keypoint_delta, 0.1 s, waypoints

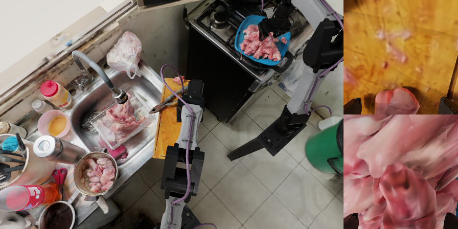R 411 803 615, 0 100 -1, 97 0 25, 61. L 61 896 282, 0 99 15, 100 0 0, 53. Camera 1064, -1 95 31, 100 1 0

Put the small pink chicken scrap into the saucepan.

R490480489495500502505500502 L501500500456500500540500500
